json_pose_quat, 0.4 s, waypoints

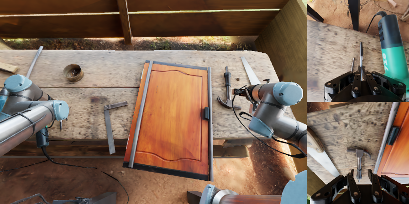R 554 -459 137, 49 -8 -87, 16 99 0, 49. L 493 508 23, -1 0 -100, -20 98 0, 7. Camera 173 1 820, 44 -2 -90, -1 -100 1
{"right": {"position": [0.554, -0.459, 0.137], "rotation": [0.258, 0.077, 0.963, -0.019], "gripper": 0.049}, "left": {"position": [0.493, 0.508, 0.023], "rotation": [0.003, 0.101, -0.995, -0.002], "gripper": 0.007}}

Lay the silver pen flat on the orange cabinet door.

{"right": {"position": [0.554, -0.460, 0.137], "gripper": 0.048}, "left": {"position": [0.495, 0.508, 0.080], "rotation": [0.002, 0.100, -0.995, -0.001], "gripper": 0.000}}
